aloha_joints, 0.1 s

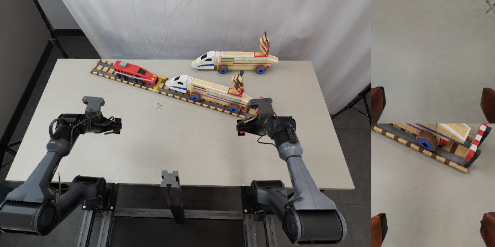R joints -5 57 -36 5 46 -7, 229 -277 171, 50 5 -87, 11 -99 0, 99. L joints -5 56 -36 -3 46 4, 229 278 163, 50 -5 -87, -10 -100 0, 98. Camera -192 -49 903, 50 3 -86, 3 -100 -2
[-0.091, 0.982, -0.628, -0.052, 0.800, 0.072, 0.98, -0.089, 0.998, -0.623, 0.080, 0.798, -0.115, 1.00]

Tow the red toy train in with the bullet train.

done
